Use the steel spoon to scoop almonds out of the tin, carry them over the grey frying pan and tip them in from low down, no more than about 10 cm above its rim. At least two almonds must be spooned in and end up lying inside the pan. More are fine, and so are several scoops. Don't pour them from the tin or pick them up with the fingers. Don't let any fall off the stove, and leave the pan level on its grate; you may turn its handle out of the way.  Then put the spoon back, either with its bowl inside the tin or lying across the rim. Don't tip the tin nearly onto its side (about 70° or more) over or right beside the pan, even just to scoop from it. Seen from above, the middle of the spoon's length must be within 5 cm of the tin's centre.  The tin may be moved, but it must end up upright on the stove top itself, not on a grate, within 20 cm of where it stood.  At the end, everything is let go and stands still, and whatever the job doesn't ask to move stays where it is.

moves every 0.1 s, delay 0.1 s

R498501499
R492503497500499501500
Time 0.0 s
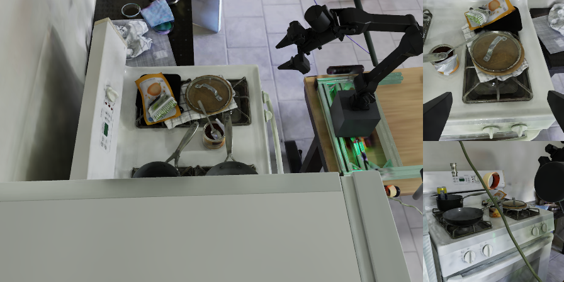C560 R558757484423564501501499600086

R485507494500498502500
R477511491500497503500
R472516488500497503500
R468519485500496504500
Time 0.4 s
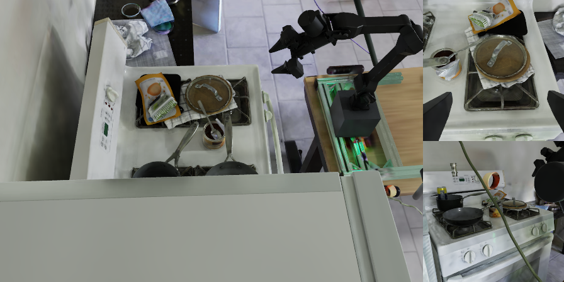C560 R549761481421561499497499600086

R465524481500495504500
R465526479500495505500
R466530477500495505500
R468533475499495505500
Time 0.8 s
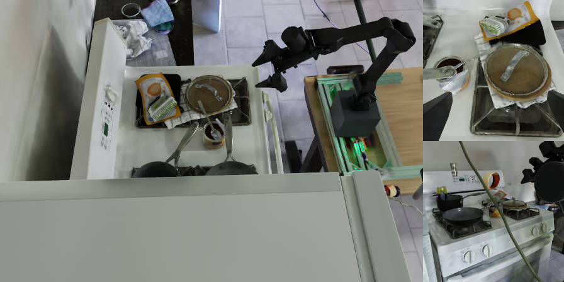C560 R537771474418557494492499600086

R471535473499495505500
R476536472499494505500
R480535472499494506500
R485534473499495506500
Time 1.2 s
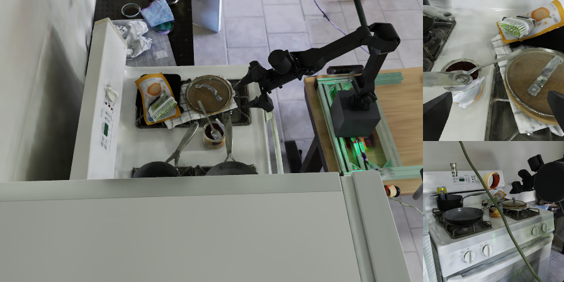C560 R526786464415551487484499599086

R489533475499495505500
R493529477499495504500
R496527480499496504500
R498523482499496504500
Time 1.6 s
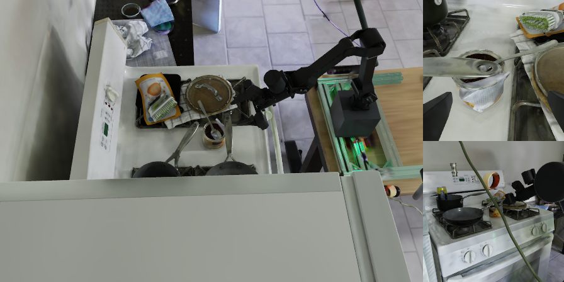C560 R522799454413546481478499597086

R500518486500497503500
R500513491
R500507495500499501500
R501503498
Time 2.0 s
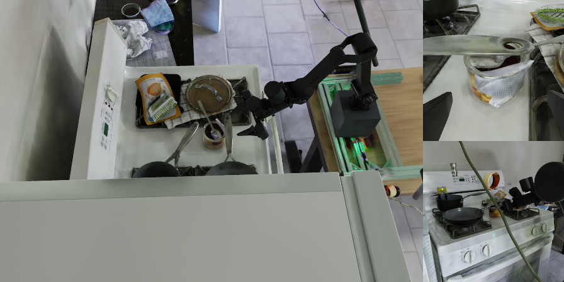C560 R522806449412543477474498597086

hold
hold
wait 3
R494502498
R490504497
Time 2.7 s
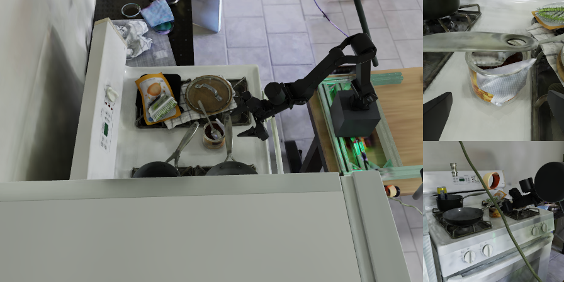C560 R522806449412542477474498597086

R487505497
R488505497
R488505497
R488505497
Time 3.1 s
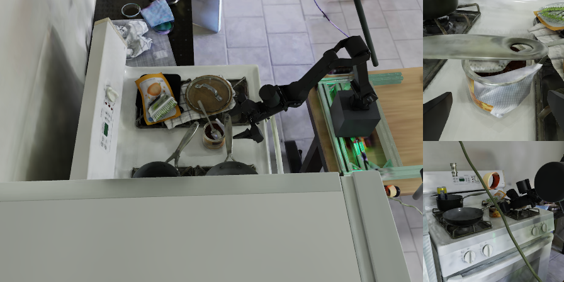C560 R517808448412542477474498597086

R487505496
R487505496
R488505497
R488506497
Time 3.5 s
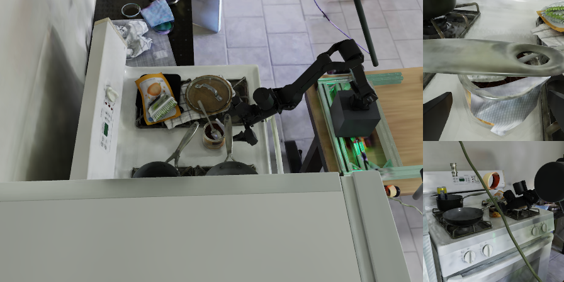C560 R512810446412542477474498597086

R493503497500500501481
R498502499500500501481
R500500500500500500491
R500500500500500500493
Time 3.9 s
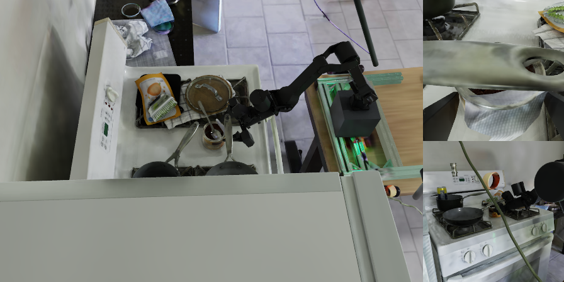C560 R510812446412541477474498597074

R499500500500500500493
R500501500500500500493
R502500499500500500504
R505501498
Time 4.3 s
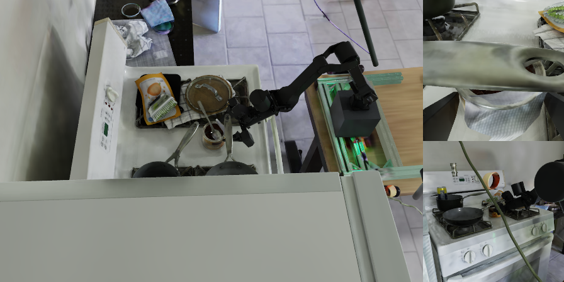C560 R510812446412541477474498597074

R509501496500502500490
R512501493
R513501493499503499504
R513502494
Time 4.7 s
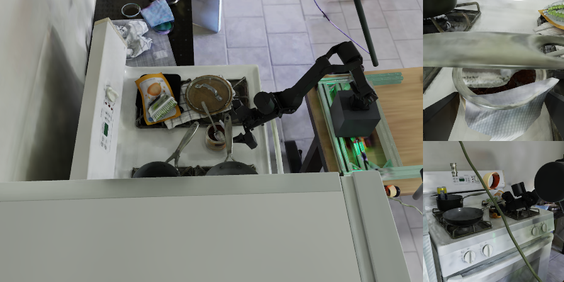C560 R514812444412541479476498597073

R512501495500502500500
R513502494500502500500
R513502493500503500500
R513501494
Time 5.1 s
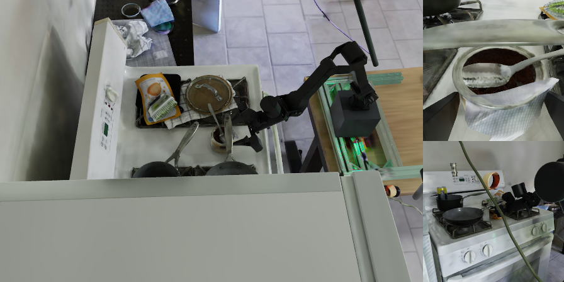C560 R518812441411541481479498598073

R513501494500502499500
R513502494500502499500
R513502494500503499500
R512501495
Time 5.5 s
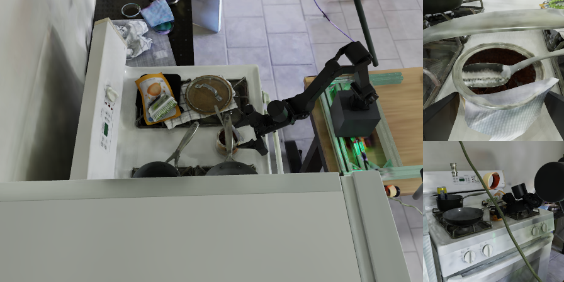C560 R523812439410542484482498598073

R513501494500502500500
R513501494500502500500
R513502493500502500500
R513502494499503500500
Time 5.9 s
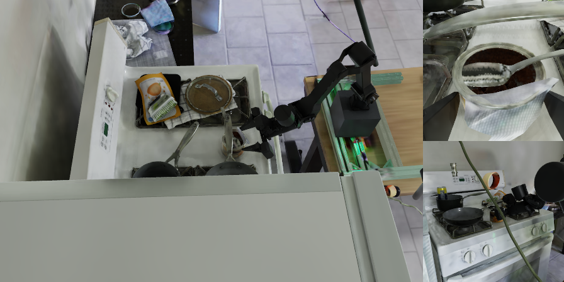C560 R528812436410541487485498599073

R511502495
R508501497
R504500499500501499514
R502502499500501499514
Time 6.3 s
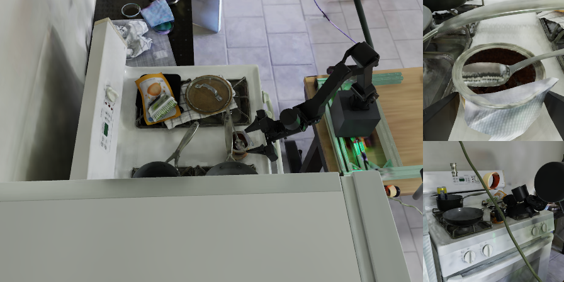C560 R532812435410541489487498599076

R500501500500500500510
hold
hold
hold
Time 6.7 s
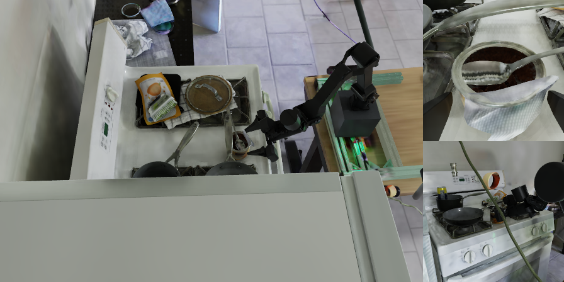C560 R532812434410542489487499599086

hold
R506499500
R511499502
R514498502
R514496502
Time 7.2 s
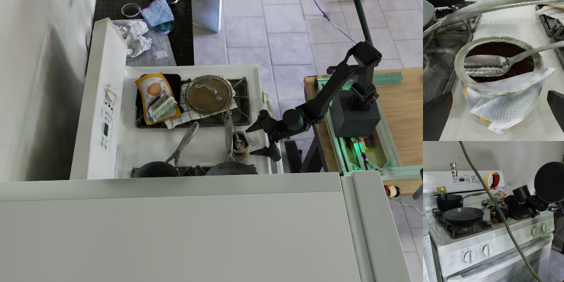C560 R536812435410542489487498599086

R513495502500499498500
R512494502501498496500
R512485503500498499478
R513478503499498502478
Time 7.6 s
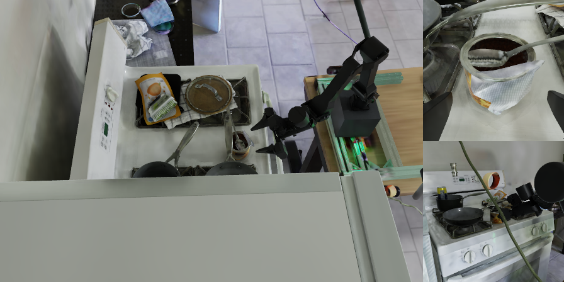C560 R540809436411544488485498599080

R511474503500497502468
R508475503500496501488
R504485502500497501488
R501494500500498500509
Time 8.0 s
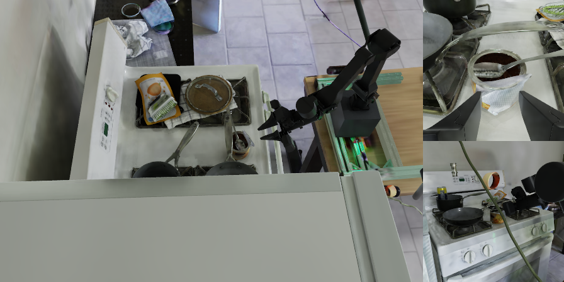C560 R544800436411542484481499598039

hold
hold
hold
hold
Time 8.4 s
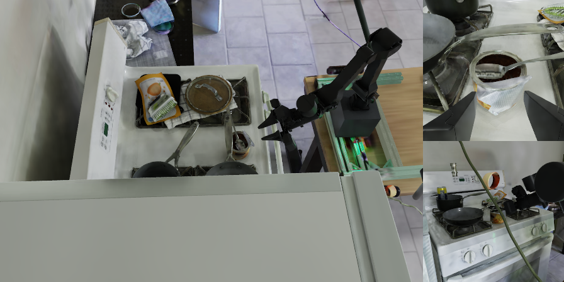C560 R544799436411543483480498598042

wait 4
R499501501498501500500
R495501503494502499500
R489501507487503497500
R484502510481505495500
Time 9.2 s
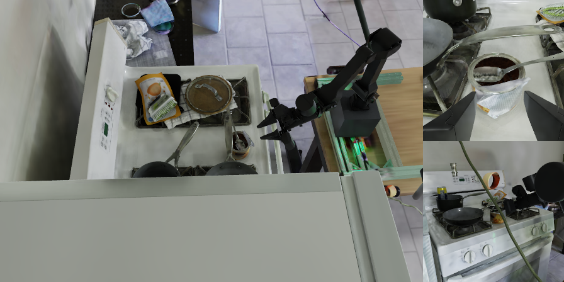C560 R543799437411542482482504598042

R480502514476507493500
R478502517472508492500
R476502521469508491500
R477502522468508491500
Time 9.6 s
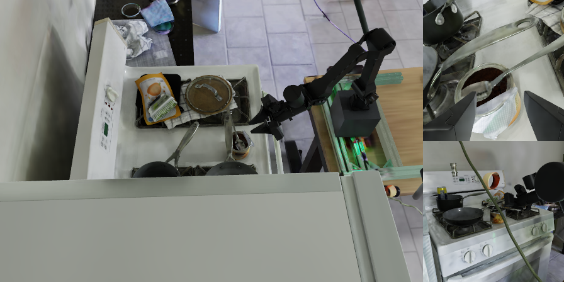C560 R535800443413543477495538592042

R478500525468508491500
R480500526469508491500
R482500526471508491500
R485499524474507492500
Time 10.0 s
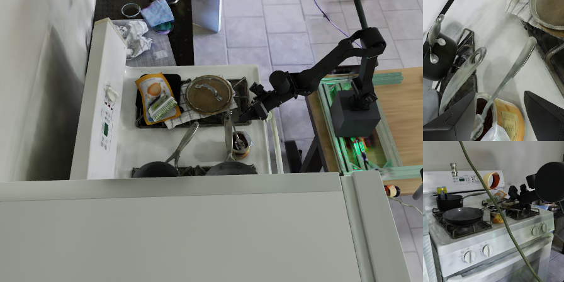C560 R526800453415542469512573567042

R488500520478505493500
R491499516484503495500
R495500510491502497500
R499501504496501498500
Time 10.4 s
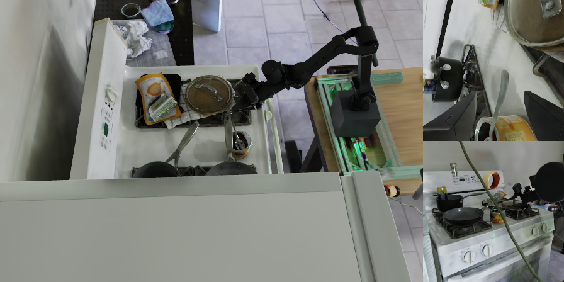C560 R522799460415540465523587543042

hold
hold
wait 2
R495502498500500500486
R490505494500500500486
